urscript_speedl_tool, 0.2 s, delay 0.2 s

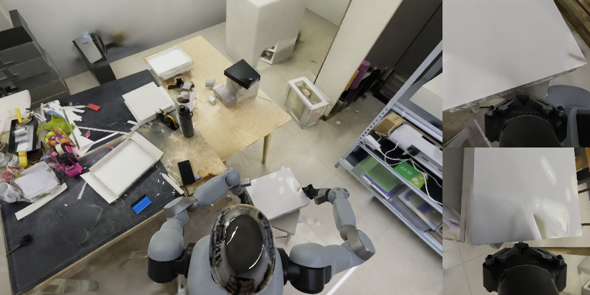R 503 1403 591, -42 77 49, -26 -62 74, 0. L 171 1400 480, 41 88 -22, 1 -25 -97, 0. Camera 1283, 0 84 55, 100 0 0

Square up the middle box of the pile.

speedl(in_tool([0.053, 0.020, 0.023, -0.04, 0.11, -0.03]), a=5) # right
rq_move(255) # right
speedl(in_tool([0.048, 0.003, -0.015, 0.04, 0.08, 0.05]), a=5) # left
rq_move(255) # left
